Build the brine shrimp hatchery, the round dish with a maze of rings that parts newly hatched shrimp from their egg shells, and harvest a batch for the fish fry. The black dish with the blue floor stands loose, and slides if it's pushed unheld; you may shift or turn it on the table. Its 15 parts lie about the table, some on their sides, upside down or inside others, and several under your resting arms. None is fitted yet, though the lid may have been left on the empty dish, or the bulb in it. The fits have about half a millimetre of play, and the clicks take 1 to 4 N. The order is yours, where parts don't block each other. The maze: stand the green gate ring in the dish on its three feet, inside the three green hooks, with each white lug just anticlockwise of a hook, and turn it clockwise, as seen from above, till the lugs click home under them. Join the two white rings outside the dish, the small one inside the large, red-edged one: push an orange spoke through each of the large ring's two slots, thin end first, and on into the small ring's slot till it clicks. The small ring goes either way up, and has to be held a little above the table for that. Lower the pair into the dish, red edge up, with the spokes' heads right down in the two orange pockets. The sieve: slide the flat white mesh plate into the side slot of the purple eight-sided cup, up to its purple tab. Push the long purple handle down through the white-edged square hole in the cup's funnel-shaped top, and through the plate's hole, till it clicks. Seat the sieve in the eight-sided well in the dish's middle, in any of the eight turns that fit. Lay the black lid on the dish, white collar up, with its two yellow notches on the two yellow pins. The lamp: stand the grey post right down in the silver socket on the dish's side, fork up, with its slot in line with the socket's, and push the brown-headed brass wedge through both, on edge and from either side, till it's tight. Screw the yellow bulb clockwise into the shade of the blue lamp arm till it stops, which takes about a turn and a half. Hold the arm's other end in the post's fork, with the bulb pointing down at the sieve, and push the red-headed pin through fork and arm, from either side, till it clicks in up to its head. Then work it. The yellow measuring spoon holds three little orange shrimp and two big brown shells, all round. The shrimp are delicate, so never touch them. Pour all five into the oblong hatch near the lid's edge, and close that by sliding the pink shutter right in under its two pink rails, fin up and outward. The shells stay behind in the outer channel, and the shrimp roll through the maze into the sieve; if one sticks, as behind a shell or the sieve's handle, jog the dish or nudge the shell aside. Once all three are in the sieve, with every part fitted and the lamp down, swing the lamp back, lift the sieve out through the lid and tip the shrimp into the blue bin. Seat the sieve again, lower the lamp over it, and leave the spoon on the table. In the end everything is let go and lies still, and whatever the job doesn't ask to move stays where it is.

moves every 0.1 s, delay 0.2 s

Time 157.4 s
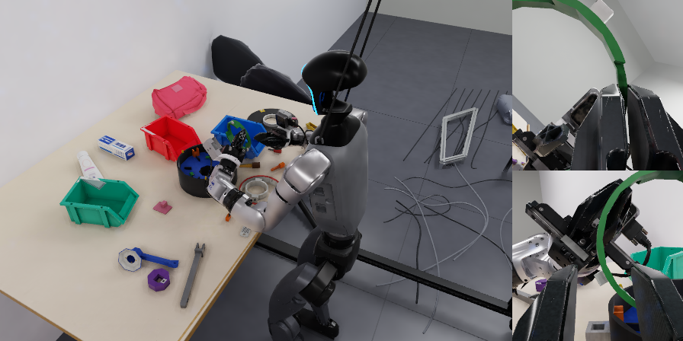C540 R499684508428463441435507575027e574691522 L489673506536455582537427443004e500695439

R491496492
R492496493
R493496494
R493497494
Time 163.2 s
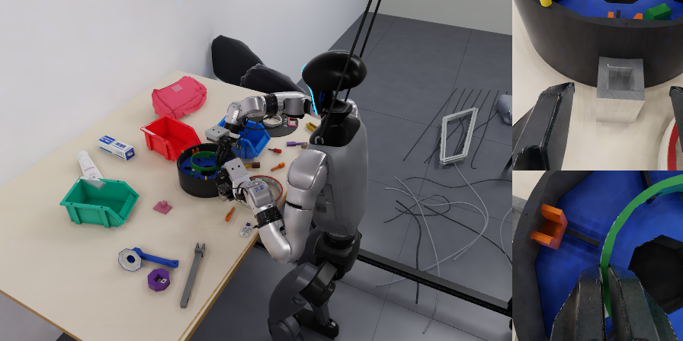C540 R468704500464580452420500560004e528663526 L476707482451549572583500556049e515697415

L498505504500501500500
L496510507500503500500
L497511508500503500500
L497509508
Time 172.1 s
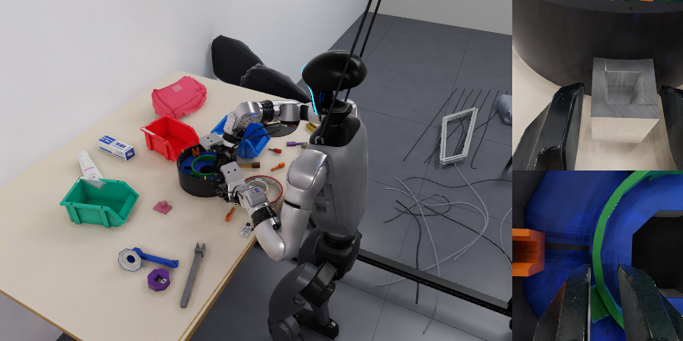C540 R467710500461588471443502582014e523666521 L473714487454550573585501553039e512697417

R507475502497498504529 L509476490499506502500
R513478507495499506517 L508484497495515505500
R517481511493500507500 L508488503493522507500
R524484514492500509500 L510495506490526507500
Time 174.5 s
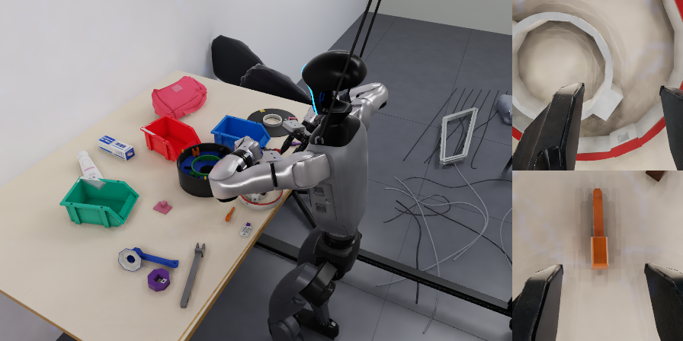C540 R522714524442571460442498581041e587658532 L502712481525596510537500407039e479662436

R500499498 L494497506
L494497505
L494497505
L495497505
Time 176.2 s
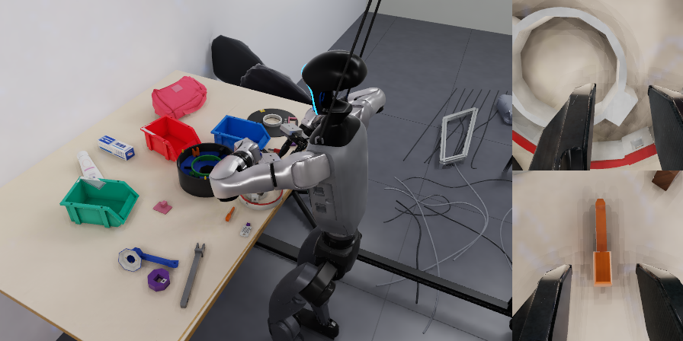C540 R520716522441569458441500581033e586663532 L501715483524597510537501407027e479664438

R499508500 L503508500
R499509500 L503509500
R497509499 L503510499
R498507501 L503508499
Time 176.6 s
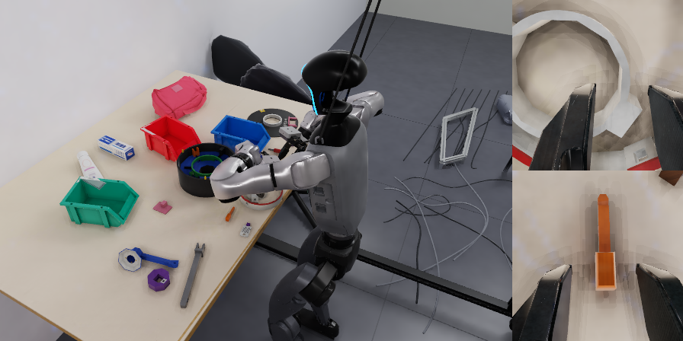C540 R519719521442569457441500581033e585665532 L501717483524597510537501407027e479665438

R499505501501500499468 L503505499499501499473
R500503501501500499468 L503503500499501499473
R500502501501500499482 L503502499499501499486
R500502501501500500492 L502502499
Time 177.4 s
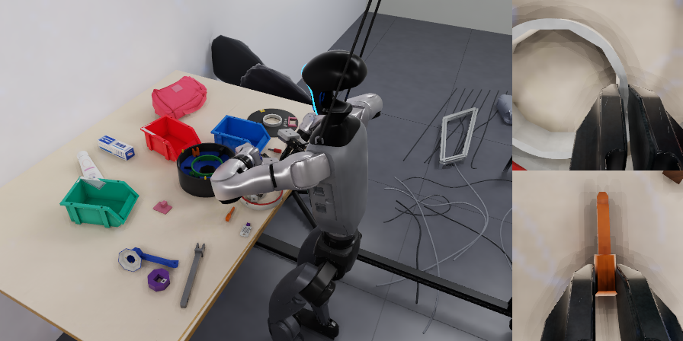C540 R519721521442570458441500581009e584667532 L501719483524597510536500407004e479666439

R501502500 L502502499
L502501499
L502501499
L502502499
L502502499
L502502499
R501501500 L502501499
R502501500 L502501499
R501501500 L502502499
R502501500 L502502499
R502501500 L502501499
R501492500 L501500496499508499496
R502482500 L500499494499516500496
R501479495498496500491 L499498493499521500496
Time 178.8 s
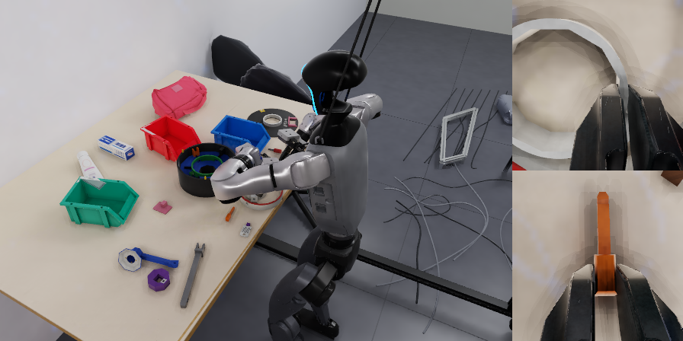C540 R518721521442570459441499581010e585667532 L501719483524597509535500406004e479666439

R496476487497491504491 L497498493499522501496
R499487479498482504491 L496497494500522501496
R502495473499475504491 L496496494500522501496
R502506477501479504491 L496496494500522501496
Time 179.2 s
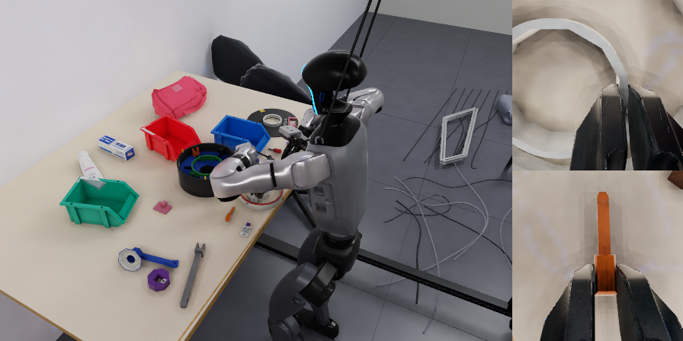C540 R520717520446571455437501578010e585664533 L502719481526597503512500401004e479664439

R502514483500487502491 L496496495500523500496
R498510489500494501491 L496497497500515500496
R494503491500497502491 L497498499500507501496
R495498494 L499498500
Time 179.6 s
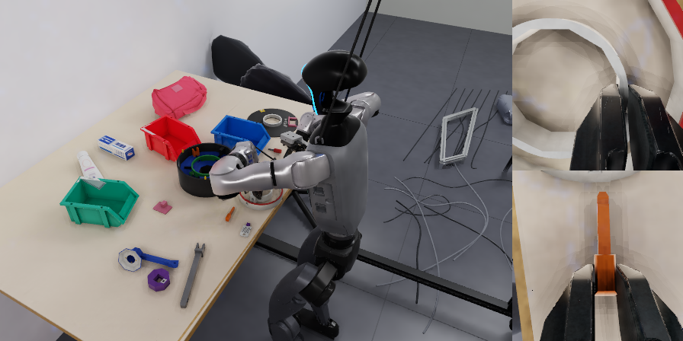C540 R521718513454570445423500564010e583667533 L501718480526597497488500401004e479663439

R496496495 L499498500
R497495497 L499498500
R497495497 L499498501
R497495497 L499498501
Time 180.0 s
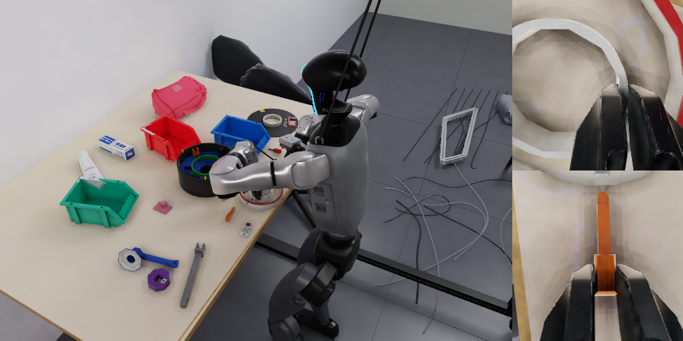C540 R520720511455570445422500563010e582669533 L501718479525597495482500402004e479663439

R497495498
R497496498
R498497499
R499498500
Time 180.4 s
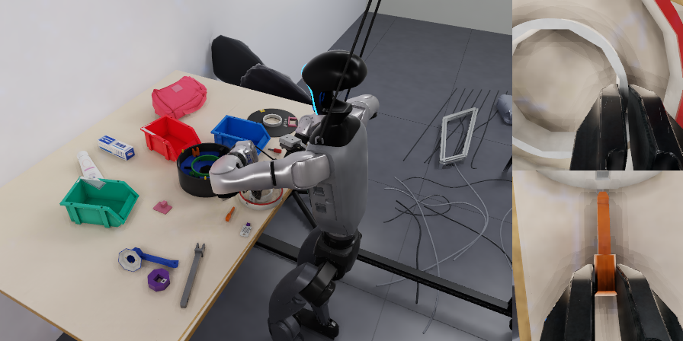C540 R520720511455570444422500563010e582669533 L501718479525597495482500402004e479662439

hold
hold
hold
hold
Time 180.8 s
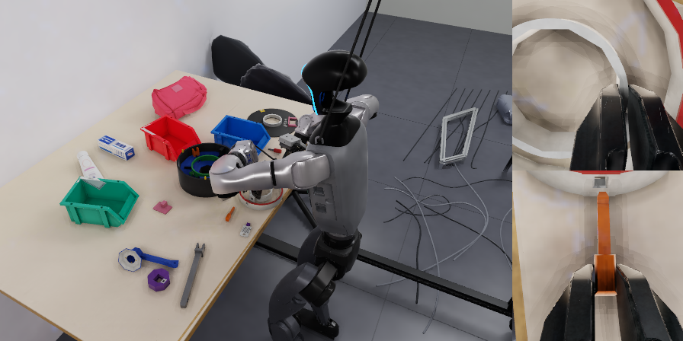C540 R519719511454569444422498562010e582669533 L501718479525597495482500402004e479662439

R499500499
R498500497 L500500500499500499496
R497500496
R497501494
R497501494 L502500500
R497501494
R497501494
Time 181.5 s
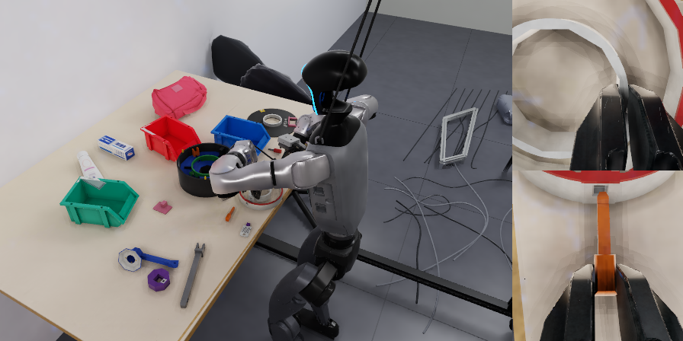C540 R518719510454569444421498562010e581669533 L500718479525597495482499402004e479662439

R496501494
R495501493
R495501492
R495502492
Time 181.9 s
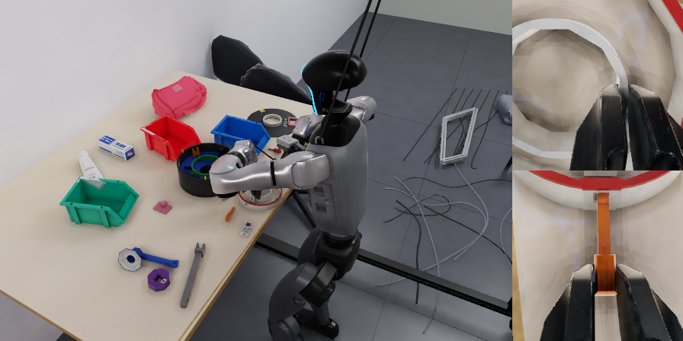C540 R517719508454569444422499562010e580670533 L500718479525597495482499402004e479662439

R497502494
R499501497
hold
hold
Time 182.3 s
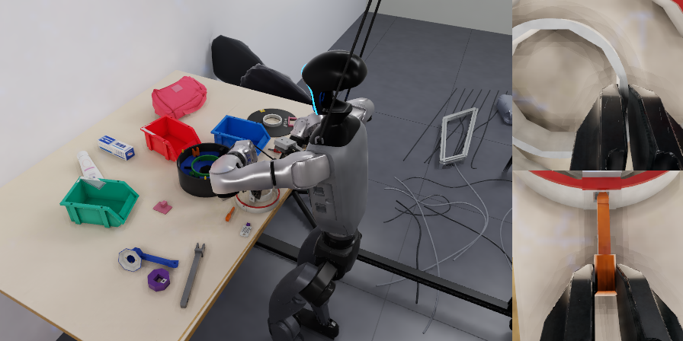C540 R516719506454569444422499562010e579672533 L500718479525597495482499402004e479662439

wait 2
R499502499
R498502500 L501501500
R497501499
R497501498
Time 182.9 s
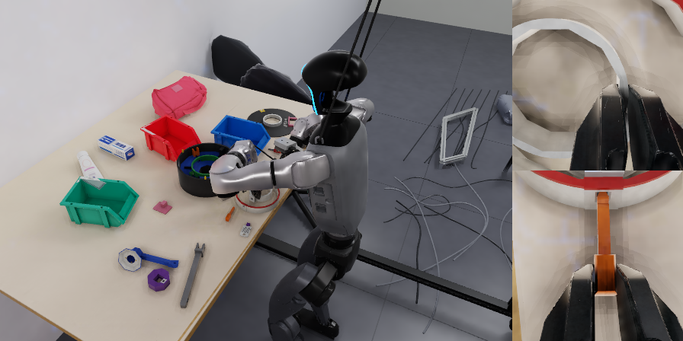C540 R516719505455569444421499562010e579672533 L500718479525597495482499402004e479662439

R497501497
R498501496
R497500496
R497500496
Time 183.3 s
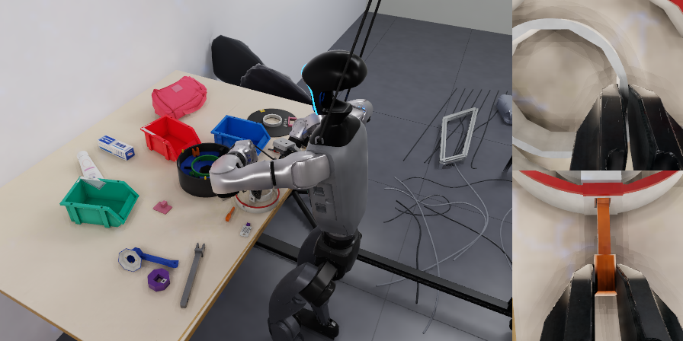C540 R515719505455569444422499562010e578673533 L501718479525597495482499402004e479662440

R496500495
R496500494
R495500494
R495500494
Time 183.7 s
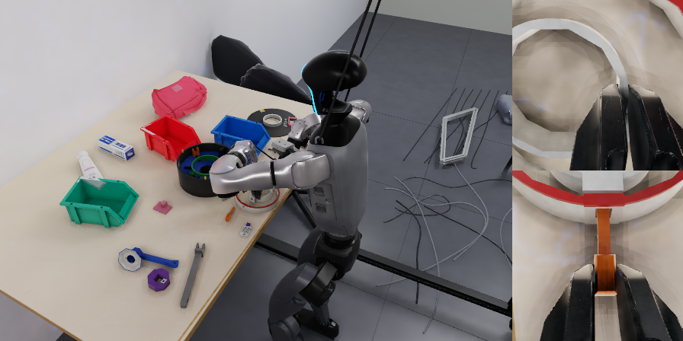C540 R514719503455569444421499562010e577674534 L501718479525597494482499402004e479663439

R496500496
R498500498
R498500499
R498500499
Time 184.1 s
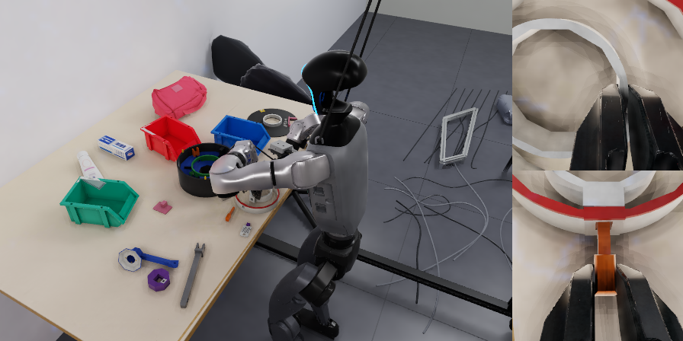C540 R513719502455570444421500562010e576675534 L501718479525597494482498402004e479663439

R498500499
R498500499
hold
R498501498 L499501499
R497501497 L498501498
R495501495 L497501496501499500496
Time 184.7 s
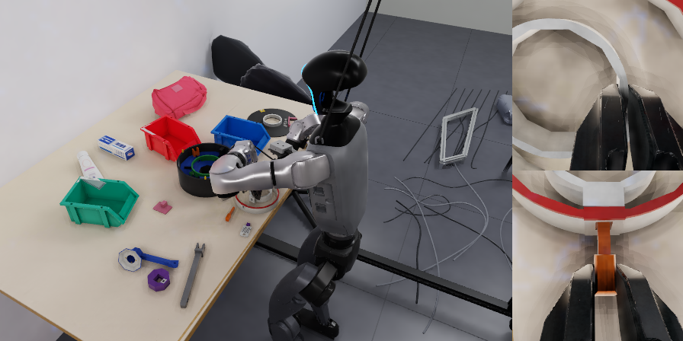C540 R512719502455570444421499562010e575675534 L500718479525597494482498402004e479662439

R495501494 L497501495
R496501495 L498501496
R497501494 L498501496
R496501493 L497501495
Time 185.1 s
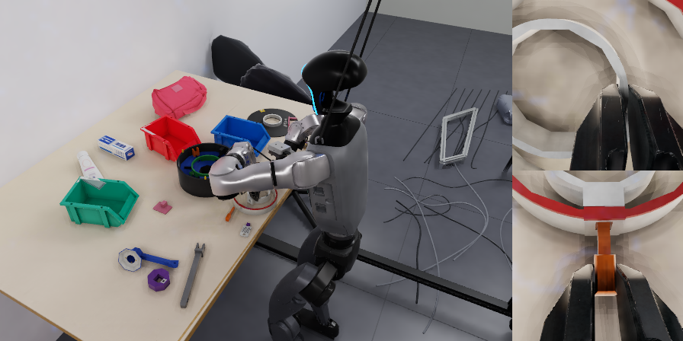C540 R511719500455569444421499562010e574677533 L499718477525597494483499401004e479662437

R497501494 L498501496
R499501496
R500501498
R500501498
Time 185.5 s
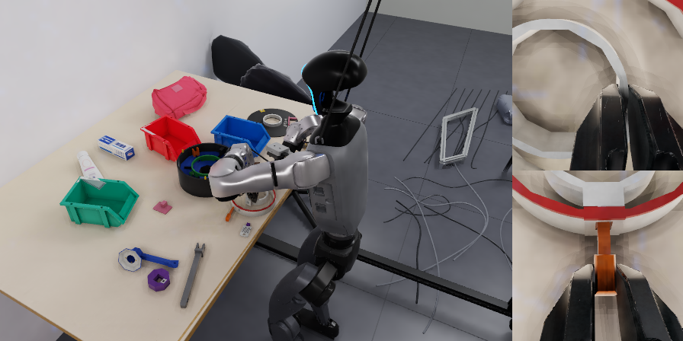C540 R510719499455570444421498562010e572678533 L498718476524597495483499401004e479662436

R500501498
R500501498
R500501498
R500501498
R500501498
R500501498
R500501498
R500501498
R500501498
R500501498
R501500500 L500500500
R501500501500501500491 L498500500
L498500499500499500514
L497500499500499500508
L496500499
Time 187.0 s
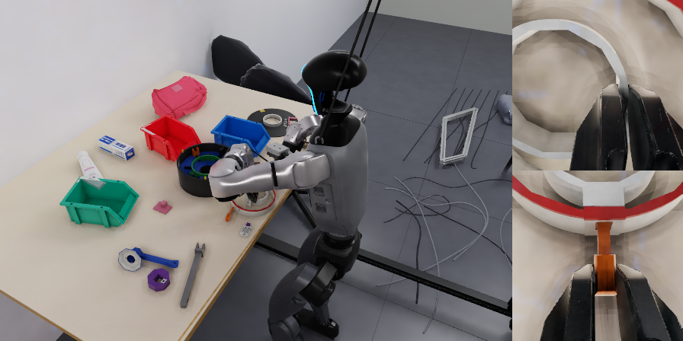C540 R510719499454570445422498562010e572678533 L498718476525597495482499402005e479662436

L494499499
L494490499499498502500
L495480499498498502500
L491481495499490499500
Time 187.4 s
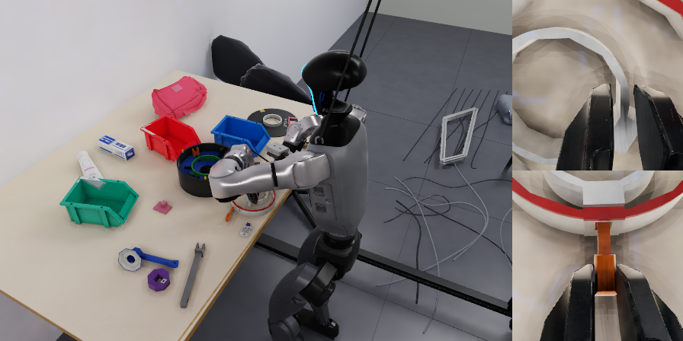C540 R509719499454570445422498563010e573678533 L498718476526596496481500402012e479662435

L486489491500481496500
L483495487501476494500
L483495488502476494500
L481495488502476495500
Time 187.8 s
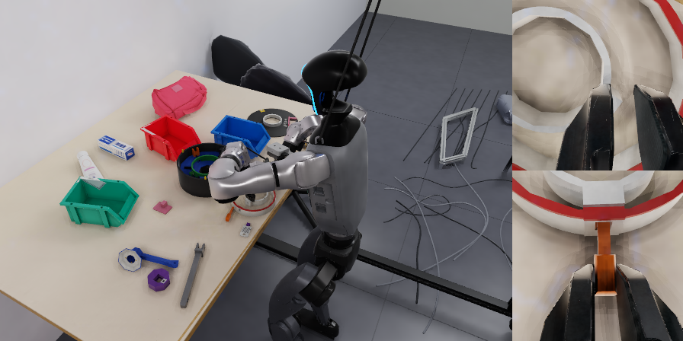C540 R510719499454570445422498563010e573678533 L496714474528596497490500401012e479660432

L481495488501475495500
L481495488501475494500
L480495488501475494500
L480495487501476494500
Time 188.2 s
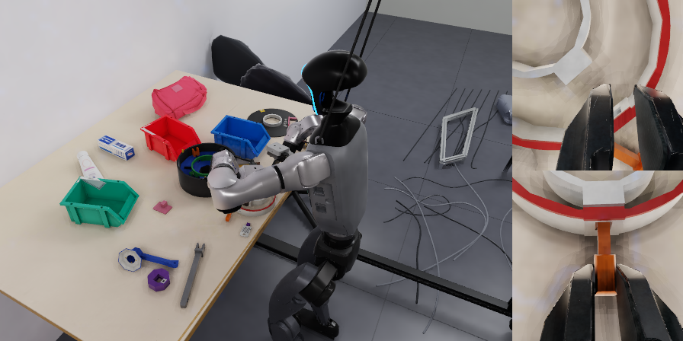C540 R510719499454570445422498563010e573678533 L491714469536593509521502402012e481659422

L480495487501476494500
L485503491502476494500
L490511496503475495500
L496514503503476496500
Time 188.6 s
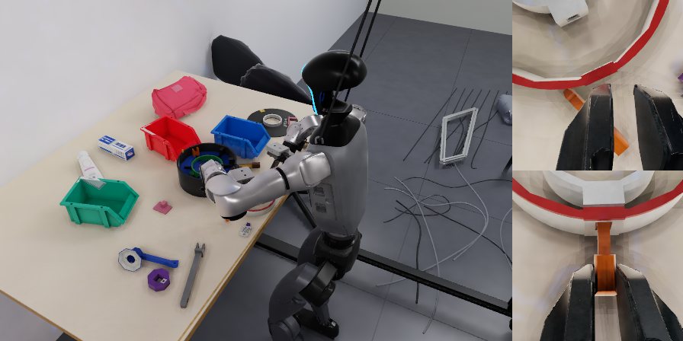C540 R510719499454570445422498563010e573678533 L486714465539590521547500412012e483658416

L498511506502477497500
L499506505501484498500
L500501505500491499500
L501498507500496500500
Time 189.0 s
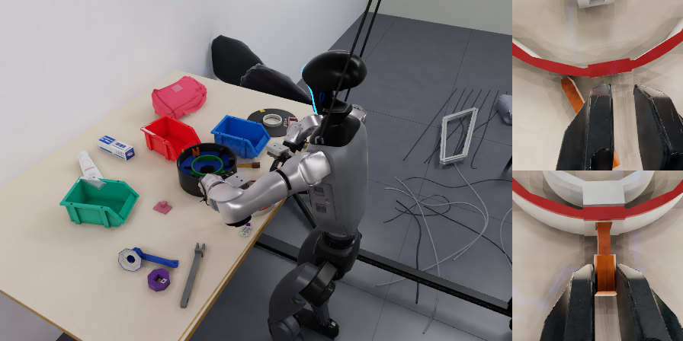C540 R510719499454570445422498563010e573678533 L486719466537586534568500426012e485660414

L501498505
L501497505
L500497504
L501497505
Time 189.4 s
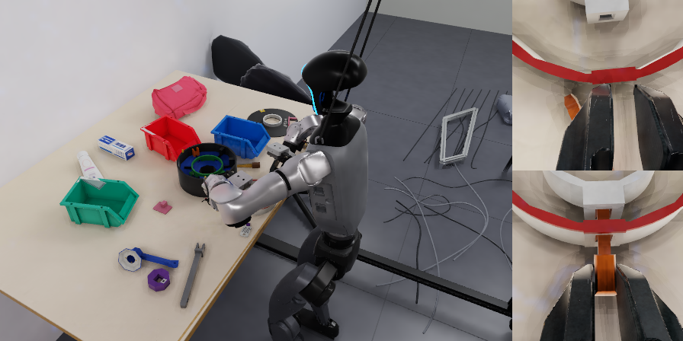C540 R510719499454570445422498563010e573678533 L487719468536586537571500429012e485660414

L501497505
L502497505
L502497505
L501497504
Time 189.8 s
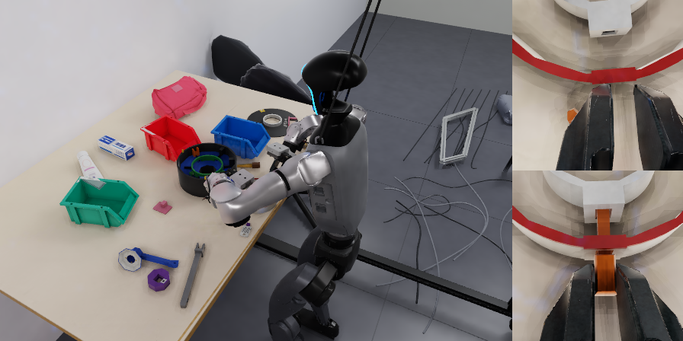C540 R510719499454570445422498563010e573678533 L488719470536586537571500430012e484661415

L501497503
L501497502
L501497502
L501496502
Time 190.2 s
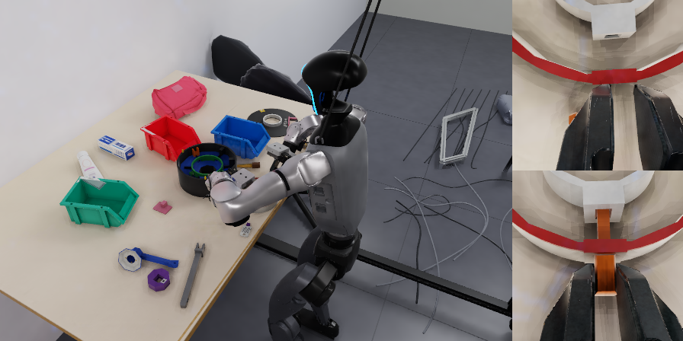C540 R510719499454570445422498563010e573677533 L489720470535587536572500431012e484661415

L501496502
L501497502
L501497502
L501498502
L501498502
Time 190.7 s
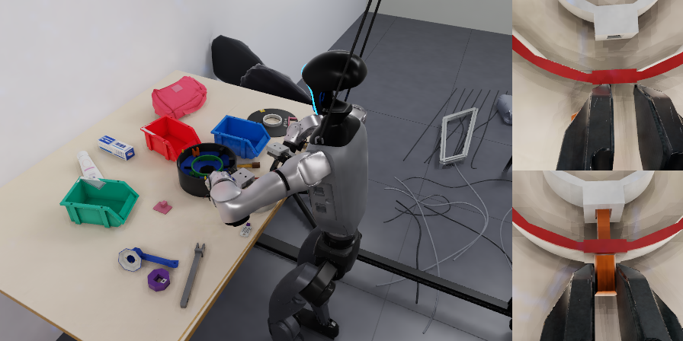C540 R510719499454570445422498563010e573677533 L488719471534587536572500431012e484661415

L501499501
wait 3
R501500500 L500500500
R501500501 L499501500500499500500
R501500501500501500514
R501500501500501500514
R501500501499500500511 L499502498
R500497500 L496503495497498501500
R504493506 L495498493497498501500
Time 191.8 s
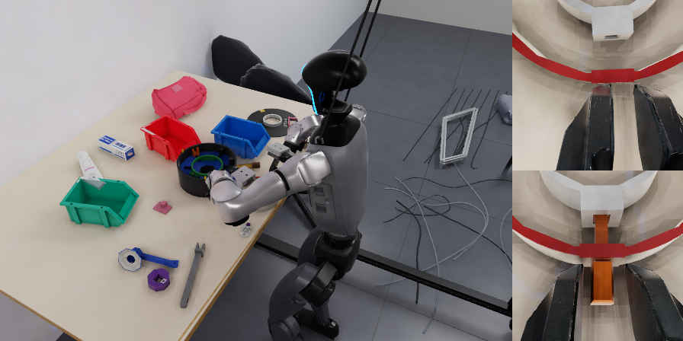C540 R510720500454571446423499563021e573677533 L489718472536585538571501430012e484661416

R508490511 L494492491
R509484514500497500540 L493487491
R505478512500493501540 L493487491
R493477499499485501540 L488489490499492500530
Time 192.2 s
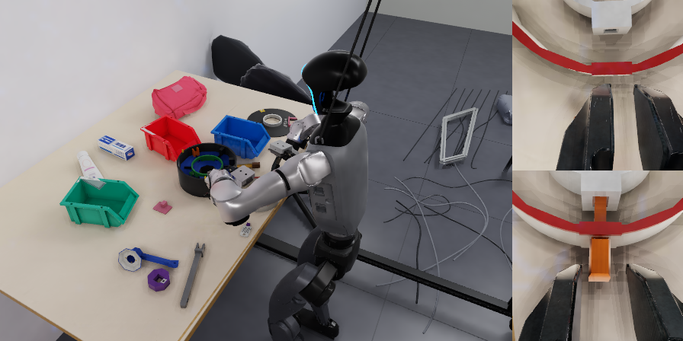C540 R513719502455571445422499563029e575675534 L488717470535586537572501430012e484660415

R482478487499478501526 L482492488500484500530
R476488477500476500514 L476494483500476500517
R479500476503478497500 L474496479500471500500
R479506474505480496500 L479500479499475500500
